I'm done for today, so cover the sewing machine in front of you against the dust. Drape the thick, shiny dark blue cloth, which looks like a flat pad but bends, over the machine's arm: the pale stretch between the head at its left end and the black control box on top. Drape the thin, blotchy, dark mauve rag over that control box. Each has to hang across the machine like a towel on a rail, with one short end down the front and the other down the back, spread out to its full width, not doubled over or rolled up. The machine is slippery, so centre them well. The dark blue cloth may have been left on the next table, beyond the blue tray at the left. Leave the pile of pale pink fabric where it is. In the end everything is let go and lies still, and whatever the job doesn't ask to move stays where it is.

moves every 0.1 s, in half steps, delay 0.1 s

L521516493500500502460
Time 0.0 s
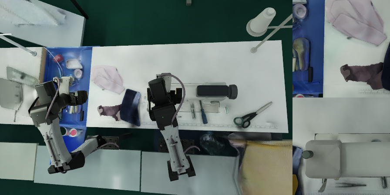C578 R495710285502588548600499497094 L382713286501590544600500498094

L542532485503502505460
L557538479506500509471
L557534473509496510489
L549532475509492510495
L548538478509488510500
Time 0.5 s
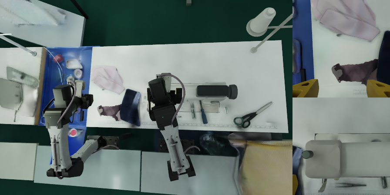C578 R495710285502588548600499497094 L394721282501590544599504490044

L548540479509488510500
L548540478509486510500
L524520488510486508500
L524520490512484507500
L534524489515488509500
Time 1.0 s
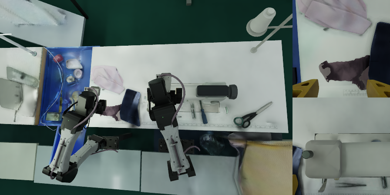C578 R495710285502588548600499497094 L406731278496589545599510489044

L549536483513490509500
L527520491512486505500
L527520493512486505500
L538528495512488507500
L553542489511490510500
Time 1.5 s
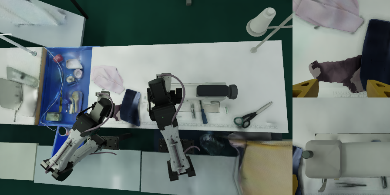C578 R495710285502588548600499497094 L417739273491587549598516489044

L532528496510488508500
L532526496512488505500
L542528494514490505500
L555540488512492507500
L534526496512490505500
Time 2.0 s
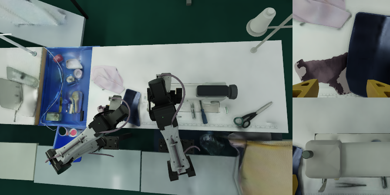C578 R495710285502588548600499497094 L428748269486585550597523488044

L534524496514490505500
L544528495516492504500
L555538490514494507500
L538528495512492505500
L531518498513492501500
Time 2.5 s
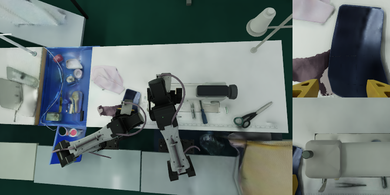C578 R495710285502588548600499497094 L437756266480583552595529490044

L532510502512494499500
L533510502513496501500
L533508502512496499500
L534500506512496497500
L531494509511496495500
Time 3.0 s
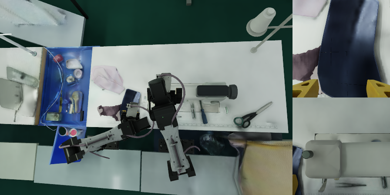C578 R495710285502588548600499497094 L441762263476581554594533491044

L531490509511498495500
L531490509511498495500
L533490508511500495500
L531492509511498495500
L527488510511498493500
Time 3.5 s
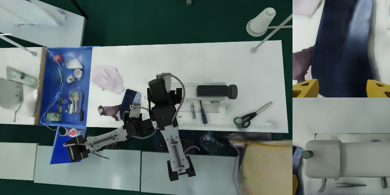C578 R495710285502588548600499497094 L444764263475580554594534492044

L523486511511498493500
L521482511509500494500
L519482512509500494500
L519482512509500494500
L519484512509500494500
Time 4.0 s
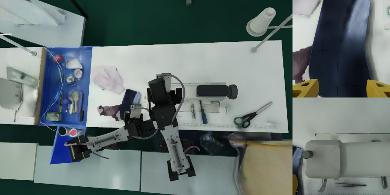C578 R495710285502588548600499497094 L445764263476580555594534493044

L515486509507500496500
L507492504
L503496503
hold
hold
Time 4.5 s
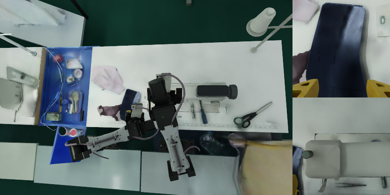C578 R495710285502588548600499497094 L447762264477578558594532494044

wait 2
L502526514
L504552530500502500500
L496574540499504504500
L474562527495504514500
L470562520494506516500
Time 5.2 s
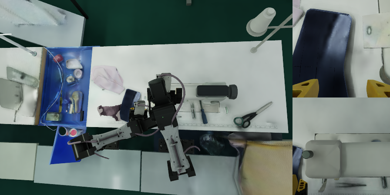C578 R495710285502588548600499497094 L451768269482578560596526495044

L478560520495508512500
L474566521495506512500
L470562514493506514500
L471548507493506514500
L472540503493504512500
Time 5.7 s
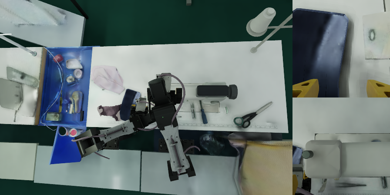C578 R495710285502588548600499497094 L451778274482578560596527493044

L474538503494502510500
L473538501494502510500
L473536499494502510500
L473534499494502508500
L473534499494502508500
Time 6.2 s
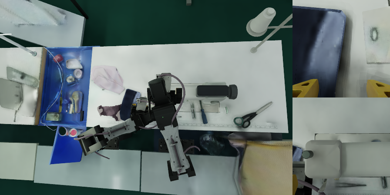C578 R495710285502588548600499497094 L451783276482578560595529492044

L473534499494500508500
L472530497494500508500
L474524494494500508500
L473522492492502508500
L473522492492502508500
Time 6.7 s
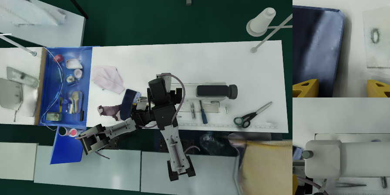C578 R495710285502588548600499497094 L451785277482577561596528492044

L473522492492502508500
L473522492492500508460
L473522490492500508460
L485518489493500504480
L494518485490502501491
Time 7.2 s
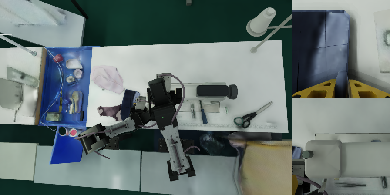C578 R495710285502588548600499497094 L448785278479576562594532492009

L494516485490500501491
L495516487492500500491
L497514488492500500491
L497512488492500500491
L497512488492502500492
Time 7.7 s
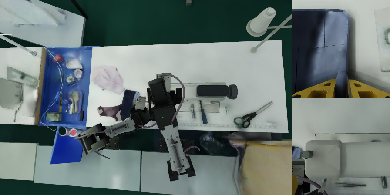C578 R495710285502588548600499497094 L448785277480576562594532492009

L498512490494502500492
L498512490494500500492
L498510490494500500492
L499510490494500500492
L498510490494500500492
L499510490494500500492
L498510490494500500492
L498510490494500500492
L499510490494500500492
L499510490494500500492
L494482491498500499492
L488454493501500496492
R491500498500494500460 L483426496504500493492
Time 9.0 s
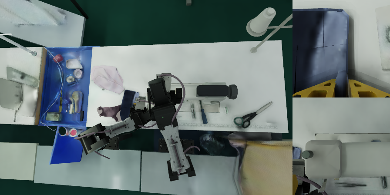C578 R495710285502588548600499497094 L447785276479577560594532491009

R481500499500488502460 L489402507514498488492
R472500497500482502463 L497380521523498484492
R464502497501474504481 L495372528529496484492
R456502497503470503491 L491366531533496483492
R453504493503466503500 L490362534535494483492
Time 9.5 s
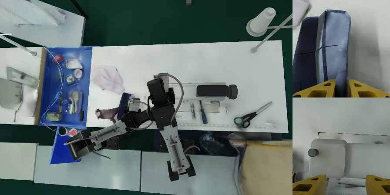C578 R492710285499588548600499504036 L441775272480580557595530491009

R463500491501474504500 L497382536535494485492
R465500490501472506500 L495376538537494484492
R460498489503470505500 L487368536535494485492
R452500490503466505500 L481350540539492482492
R462498487503472505500 L494366541539494482492
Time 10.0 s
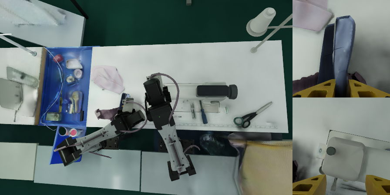C578 R484712285488588547597501523036 L435761272483578560596526494009

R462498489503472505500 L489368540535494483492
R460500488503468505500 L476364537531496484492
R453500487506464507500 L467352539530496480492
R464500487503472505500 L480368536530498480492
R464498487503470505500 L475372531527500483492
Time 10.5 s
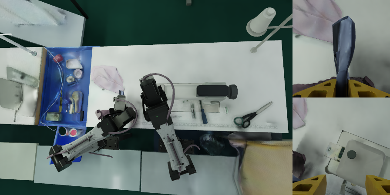C578 R478713285480587545593503537036 L430748275487576564598519497004

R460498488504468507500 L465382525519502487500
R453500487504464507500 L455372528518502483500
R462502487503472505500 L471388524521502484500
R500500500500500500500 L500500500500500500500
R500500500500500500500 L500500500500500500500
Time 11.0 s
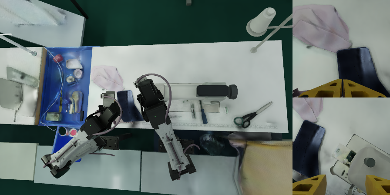C578 R473713284471586543586504551036 L424736278493576565599512497000

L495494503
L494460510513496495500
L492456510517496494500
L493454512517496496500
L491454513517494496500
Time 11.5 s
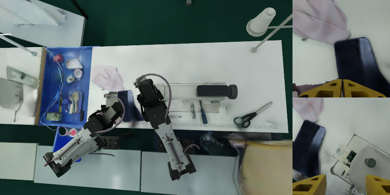C578 R473713284471586543586504551036 L425741277492580560599513495000

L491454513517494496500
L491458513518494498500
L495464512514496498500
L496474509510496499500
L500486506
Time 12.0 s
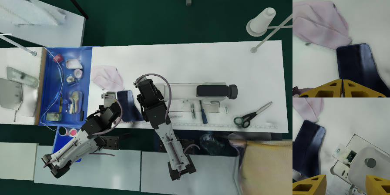C578 R473713284471586543586504551036 L424737278492576564599512498000

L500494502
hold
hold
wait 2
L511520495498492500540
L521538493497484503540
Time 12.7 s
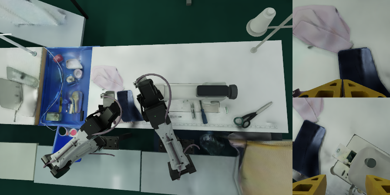C578 R473713284471586543586504551036 L423736279491575566599512499008

L532562490493474506526
L536576489494466508505
L527560491499468502500
L527556493502464500500
L527552493502464501500
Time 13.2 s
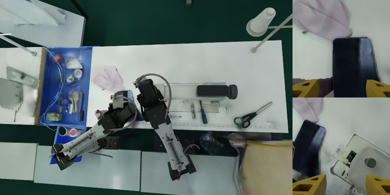C578 R473713284471586543586504551036 L430748276477577560597518514043

L531558492500466502500
L519540493502476500500
L515532494502478500500
L515528494502482501500
L517536494501484504500
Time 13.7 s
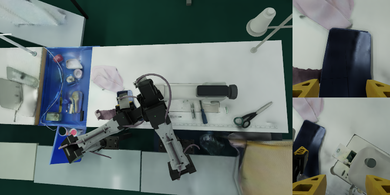C578 R473713284471586543586504551036 L435755275468577555594520528043

L513534493499486504500
L509526494499488502500
L509524494499490502500
L507524494499490502500
L508526492497490505500
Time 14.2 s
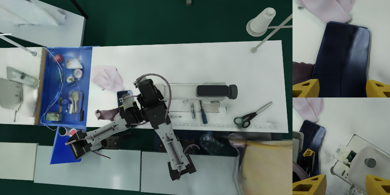C578 R473713284471586543586504551036 L438760275462576552591520536043

L508526492497492505500
L506522492497494503500
L502518491
L500514492
L498514492495500503500
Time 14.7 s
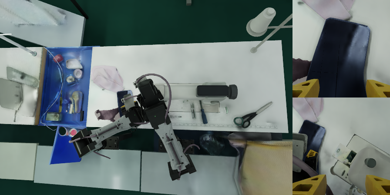C578 R473713284471586543586504551036 L439761274460576551590520540043

L498514492495500505500
L498514492495500505500
L500512494
L501508496
L500504498
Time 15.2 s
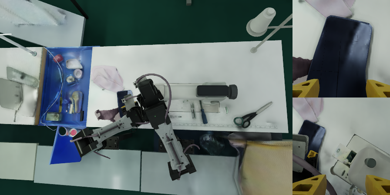C578 R473713284471586543586504551036 L439763274459576550589523539043

hold
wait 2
L506530507498504499500
L512558515493506498500
L508576516490506501500
L490582509485508508500
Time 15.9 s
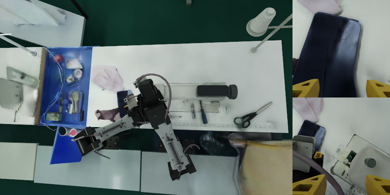C578 R473713284471586543586504551036 L443769276463578551591518538043

L482574509485508508500
L479564507488508509500
L479554505490506509500
L480542503492504508500
L478534502493504506500
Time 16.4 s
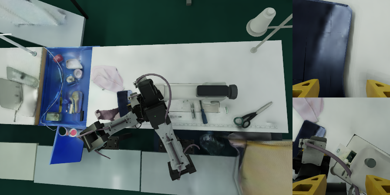C578 R473713284471586543586504551036 L444780278464580548592521534043

L476532504495502505500
L474532503494502508500
L473530501494500508500
L475528500495500505500
L475528500497500505500
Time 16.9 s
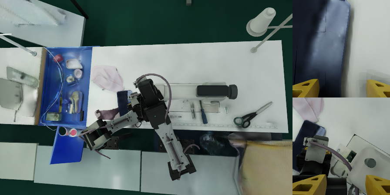C578 R473713284471586543586504551036 L443784279465581548592521533043

L475526500497500505500
L477522498496500507500
L475518498496500507500
L475518498496500507500
L474518496496500507500
L474518496496500507460
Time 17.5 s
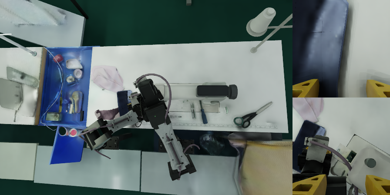C578 R473713284471586543586504551036 L443785279465580548592520533043

L474518496496500507460
L482518494493500504480
L487520491492500502491
L487518491492500502491
L487516491493498504491
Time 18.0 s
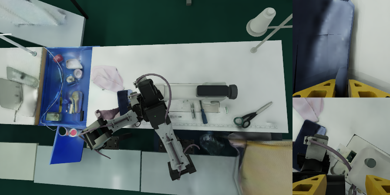C578 R473713284471586543586504551036 L442786280464579550592521532009

L487514491493498504491
L487514491493498504491
L488514493494498501491
L488514493494498501491
L487512491493498504491
L487512491493498504491
L488512493494498501491
L490512492494498501491
L488512493495498503491
L488512493493498504491
L488512493495498503491
L490512492494498501491
L490512492494498501491
L488486493497498503491
L486462493501500504491
L486432495507500502491
L496408501514500497491
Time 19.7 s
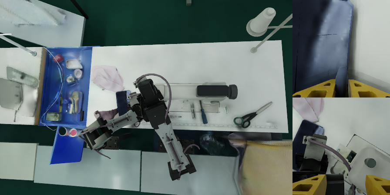C578 R473713284471586543586504551036 L438785278460579546591528531009

L509406510519502493491
L515394517526508487491
L516382523530514486491
L514388523530514488491
L505386519531520492491
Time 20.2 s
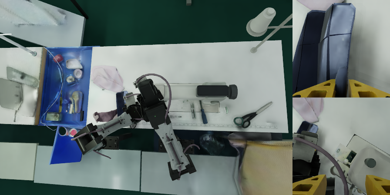C578 R473713284471586543586504551036 L437772278465579550593522530009

L498384515530522495491
L495396514528520497491
L491390513528520497491
L482388511529522499491
L484398510526518497491
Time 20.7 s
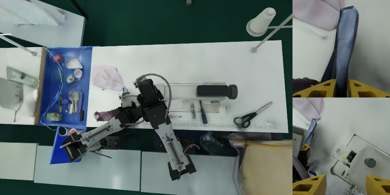C578 R473713284471586543586504551036 L436760278473577558596517522009

L476390512524516496491
L469390514520514497491
L469396514519510495491
R489500499500492502500 L467388517518510491491
R481502497500486502500 L465382517518510489491
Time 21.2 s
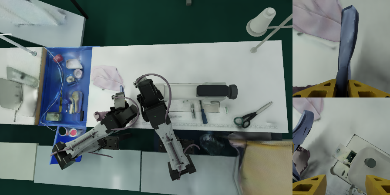C578 R473713284471586543586504551036 L430748278480575563598516513009

R478502495500482502500 L470382520519510487491
R466504494501474504500 L468376519519512485491
R452506491501466504500 L459378517517512487492
R449508492501464506500 L458382515517512487492
R447512493501462506500 L456380513517514487492
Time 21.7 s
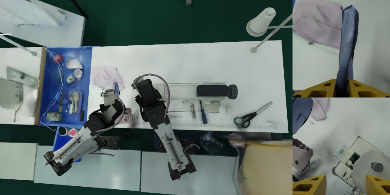C578 R469713283465585540579504561036 L422734281488575564599509508009

R446514491501460506500 L451382510517514487492
R448518489499458504500 L449382511517516487492
R447524487497458505500 L448382507517516485492
R447524487497458505500 L446382506517516485492
R447524485498458507500 L448384505519518485492
